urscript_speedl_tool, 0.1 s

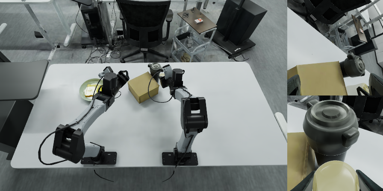R 121 833 671, -38 45 81, 89 -5 45, 42. L -131 730 588, 22 37 90, 66 -73 14, 75. Camera 984, -1 85 53, 100 1 0

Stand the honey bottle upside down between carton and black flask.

speedl(in_tool([0.000, 0.000, 0.000, 0.00, 0.00, 0.00]), a=5) # right
rq_move(157) # right
speedl(in_tool([-0.007, -0.009, 0.005, 0.07, 0.02, 0.00]), a=5) # left
rq_move(61) # left
